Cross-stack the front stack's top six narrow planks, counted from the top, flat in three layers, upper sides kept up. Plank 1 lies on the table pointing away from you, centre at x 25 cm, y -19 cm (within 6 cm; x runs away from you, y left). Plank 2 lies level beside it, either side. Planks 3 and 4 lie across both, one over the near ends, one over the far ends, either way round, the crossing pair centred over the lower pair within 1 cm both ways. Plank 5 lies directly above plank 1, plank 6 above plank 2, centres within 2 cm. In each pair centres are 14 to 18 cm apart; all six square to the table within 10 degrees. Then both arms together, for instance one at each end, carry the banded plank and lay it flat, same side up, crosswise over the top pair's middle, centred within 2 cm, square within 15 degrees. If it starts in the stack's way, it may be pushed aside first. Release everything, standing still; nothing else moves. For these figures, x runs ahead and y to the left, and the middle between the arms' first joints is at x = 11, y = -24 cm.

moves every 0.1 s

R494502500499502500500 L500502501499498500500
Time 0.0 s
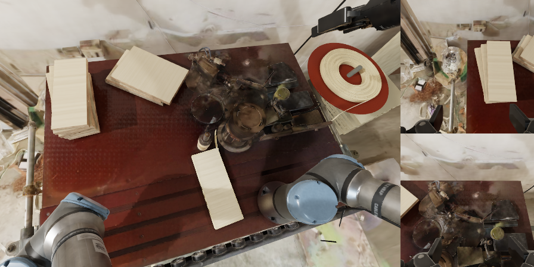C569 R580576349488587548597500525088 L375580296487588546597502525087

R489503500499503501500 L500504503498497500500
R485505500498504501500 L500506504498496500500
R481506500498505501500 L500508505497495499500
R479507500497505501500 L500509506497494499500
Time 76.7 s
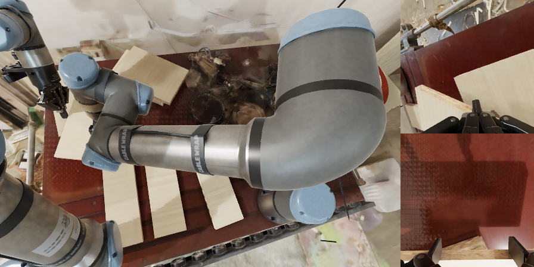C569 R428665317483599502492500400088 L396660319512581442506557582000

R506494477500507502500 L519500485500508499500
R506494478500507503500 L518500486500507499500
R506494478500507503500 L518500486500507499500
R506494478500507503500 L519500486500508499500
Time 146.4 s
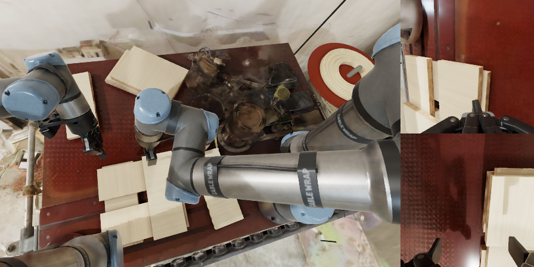C569 R466667296482598495527500404088 L432663287522582447478558579000

R483501517 L482500516
R483501517 L482500516
R483501518 L482500516
R485501516 L484500514
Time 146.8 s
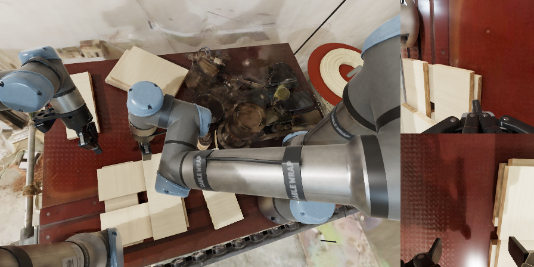C569 R462667300482598495527500404088 L428663290522582447477558579000

R485501516 L484500514
R485501516500499500500 L483501515
R484501516 L483501515
R483501517 L482501516
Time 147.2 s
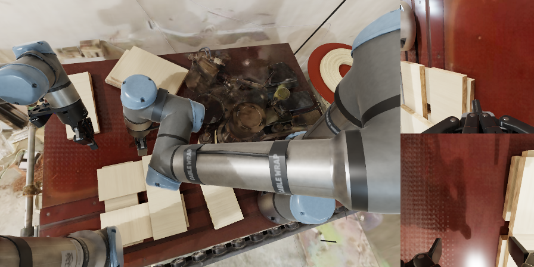C569 R458667304482598495528500404088 L424663294522582447477558579000

R483501517 L482501516
R483501517 L482500516499499500500
R483501518 L482500516
R485501516 L484500514
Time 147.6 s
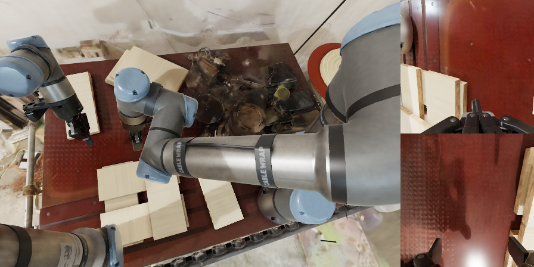C569 R454667307482598495528500404088 L420663298523581447477558578000

R485501516 L484501514
R485502516 L484501515
R484502516500499500500 L483501515
R484502517 L482501516
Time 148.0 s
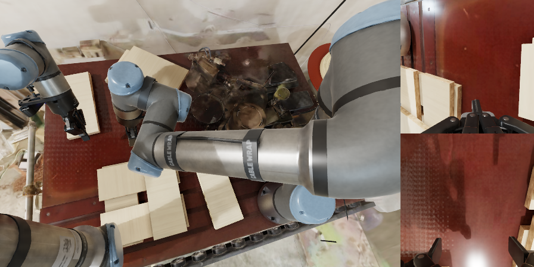C569 R450667311482598495528500404088 L416663301523581446477558578000

R483502517 L482501516
R483502517 L482501516
R483502518 L482501516
R485502516 L484501514
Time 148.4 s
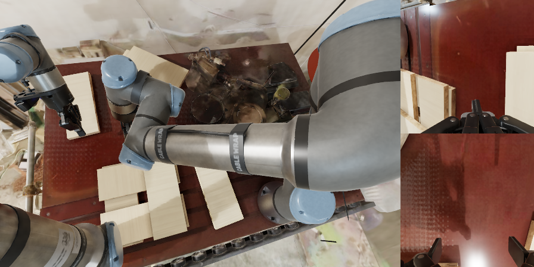C569 R446667315482598495529500404088 L412663305523581446477558578000

R485502516 L484501514
R485502516 L484501515
R484502516 L483501515500499500500
R484502517500499499500 L482501516
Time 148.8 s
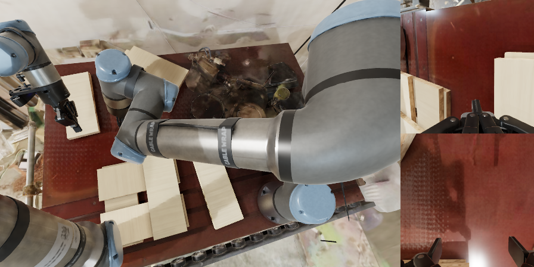C569 R442667320482598495529501404088 L407663309523581446476558578000

R483502517 L482502516
R483502517 L482502516
R483502518 L482502516
R485502516 L484501514
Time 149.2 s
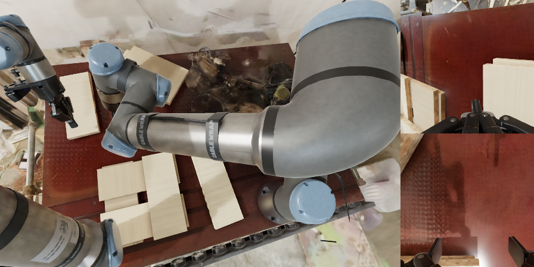C569 R437667324482598495530500405088 L403663313523581447476558578000

R485502516 L484501514
R485502516 L484501515
R484503516499499500500 L483502515
R484503517 L482502516499499500500
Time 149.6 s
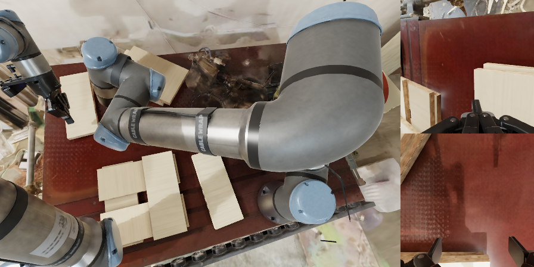C569 R434668327482598495530500405088 L399663317523581447476558578000

R483503517 L482502516
R483503517 L482502516
R483503517 L482502516
R485503516 L484502514
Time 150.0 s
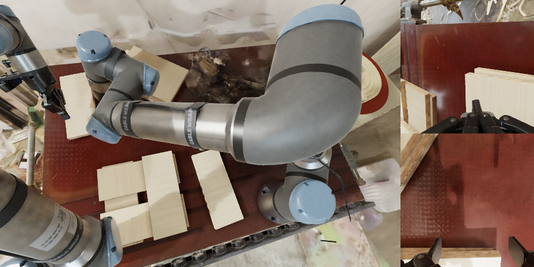C569 R429668331482598494531500405088 L395663321524581447475558577000

R485502516 L484502514
R485502516 L484502515
R484503516 L483502515
R484503517 L483502516
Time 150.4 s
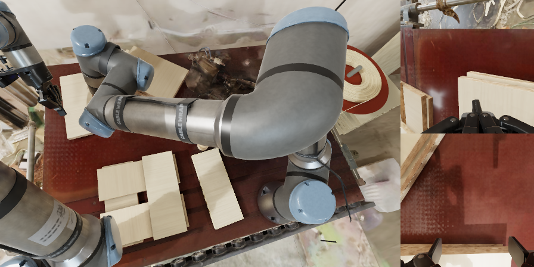C569 R426668335482598494531500405088 L391663324524581447475558577000

R483503517500499500500 L482502516
R483503518 L482502516
R483503517 L482502516499500501500
R485503516 L484502514
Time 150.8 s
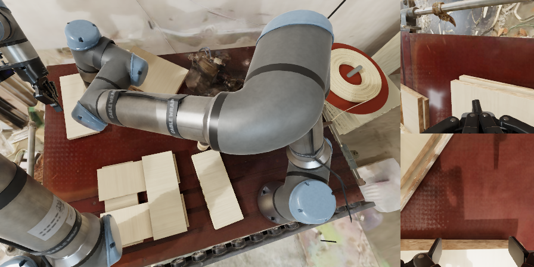C569 R421668339482598494532500405088 L387664328524581446475558577000

R486503515 L485502513
R488503513 L486502512
R488503512 L487502511
R489503511 L488502511
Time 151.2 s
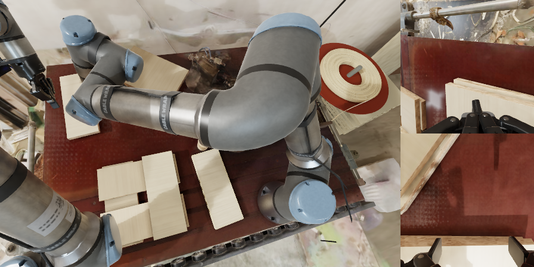C569 R418668343482598494532500405088 L383664331523581446474559577000

R490503511 L489502510
R491502510 L490502509
R492502509 L491502508
R493502508 L492501507
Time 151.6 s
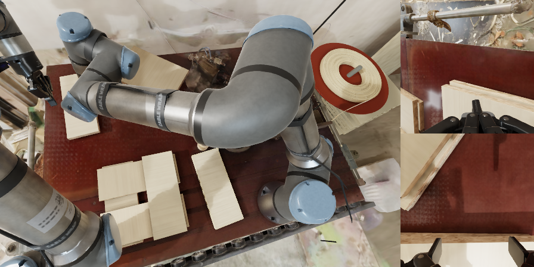C569 R415669345482598494532500405088 L381664333523581446474559577000

R494503507 L493501506
R495503506 L494501505500499500500
R495503506 L494502505
R496502505 L495502504
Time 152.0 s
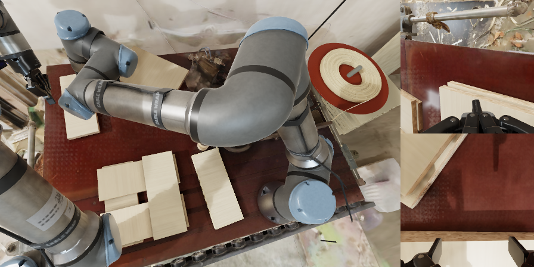C569 R414669346482598494532500405088 L379664335523581446474558577000

R496502505 L495502504
R496502504 L496502504
R497502504 L496501503
R497502504 L497501503
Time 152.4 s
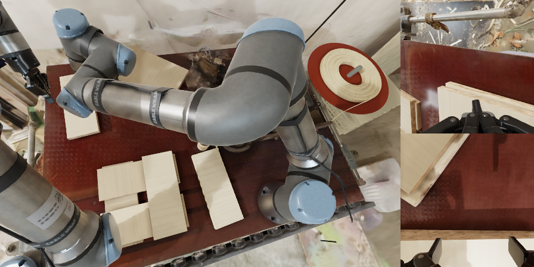C569 R413669347482598494532500405088 L378664336524581447474558577000

R498503503 L497501503
R498503503 L497501502
R498503503 L497502502
R498502503 L497502502
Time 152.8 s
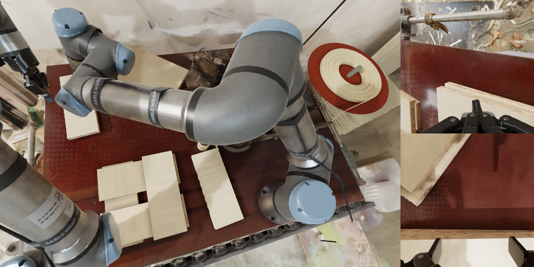C569 R412669348482598494532500405088 L377664337524581447474558577000

R498502503 L497502502
R498502503500499500500 L497502503
R498502503 L497501503
R497502503 L497501503
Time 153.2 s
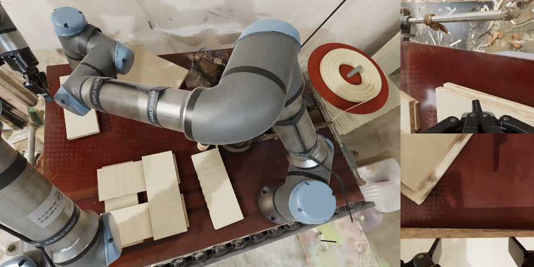C569 R411669349482598494532500405088 L377664337524581447474558577000

R498502503 L497501502
R499502502 L498501501
R500503502
R500503501
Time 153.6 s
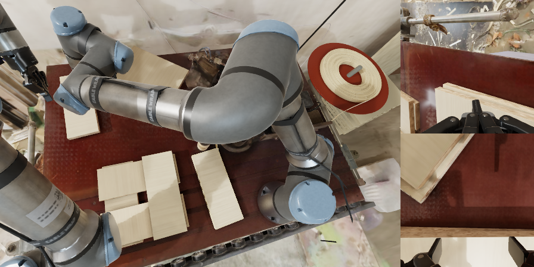C569 R411669349482598494533500406088 L376664338524581447474558577000

R500502501
hold
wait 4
R500506499 L501506500
R500512499 L502512500
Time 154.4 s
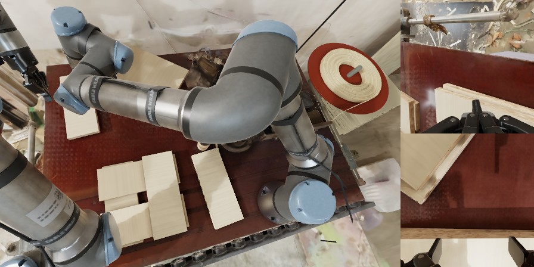C569 R411670350482598494533500405088 L376665338524581446474559577000

R500517499 L503518500
R500521498 L503521500
R499523498 L503523500
R499524498 L504524500
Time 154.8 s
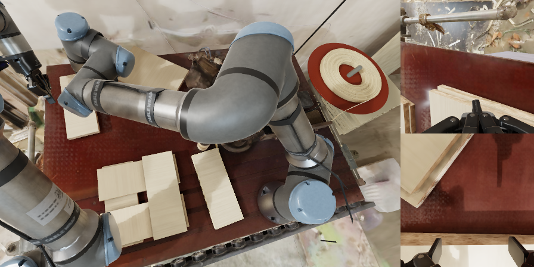C569 R411674350482598494533500405088 L376669338524581446474558577000

R499525498 L503525500
R499524498 L503524500
R499522498 L503521500
R499519498 L503519500
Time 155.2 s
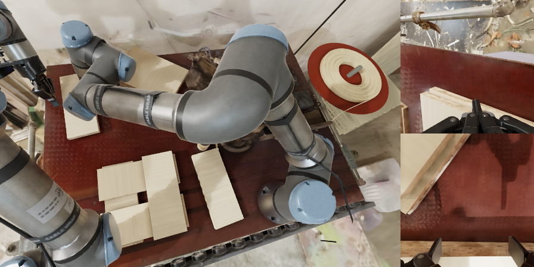C569 R411679350482598494533500405088 L376674338524581446474558577000

R498514498 L503514500
R498510498 L503509500
R498506498 L504506501
R497504498 L504503501
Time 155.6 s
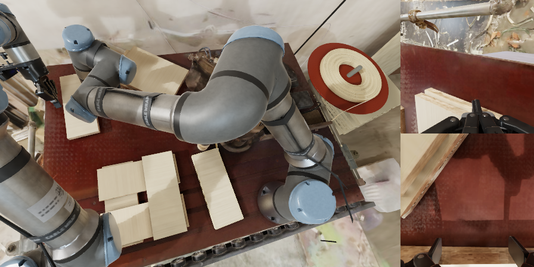C569 R411682349482598494533500405088 L377677338524581446474558577000

R497502498 L505502501
R496500498 L505501501
R495499498 L505500501
R495499498 L505500501
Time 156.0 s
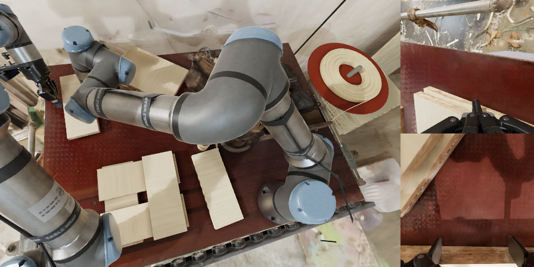C569 R410683349482598494533500405088 L378678338524581446474558577000

R494498497 L506500501
R493497496 L507500501
R493496495 L507499501
R494496495 L506499501
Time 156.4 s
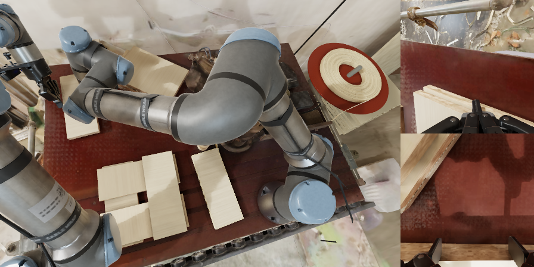C569 R409683349483598494532500405088 L379678338523581446473558577000

R494492495 L506496501
R494489495 L506492501
R494483495 L506486501
R494478496 L506480501
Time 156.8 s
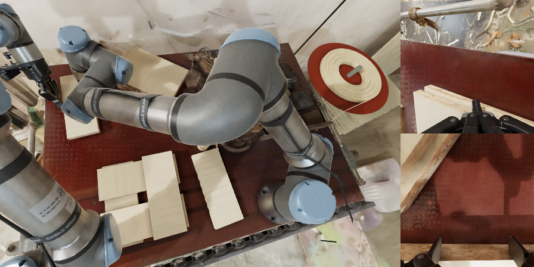C569 R409682348484598494532499405088 L379677338523581446473559576000

R493472496 L506476502
R493469496 L505474502
R493474496 L505479502
R493480496 L505484502
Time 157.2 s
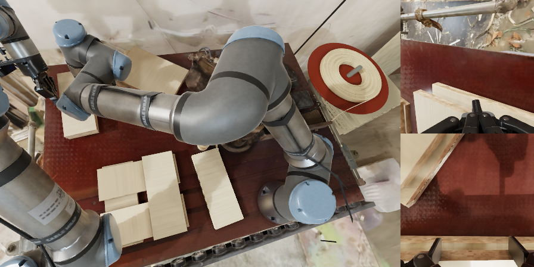C569 R409677349484598494532499405088 L379672338523581446473559576000

R493485496 L505490502
R493489496 L506493502
R494490496 L506495502
R494491496 L506496502
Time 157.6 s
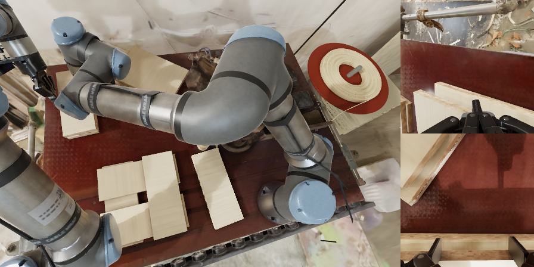C569 R409676349484598494532499405088 L379671338523581446473559576000

R494492496 L506496502
R494492496 L506497502
R494492496 L506497502
R494492496 L506497502
R494492496 L506497502
R494492496 L506497502
R494492496 L506497502
R494492496 L506497502
R494492496 L506497502
R497492491 L509497496
R500492485 L511496491
R502491480 L514496486
R504492477 L516497483
R505492475500500502500 L517496481
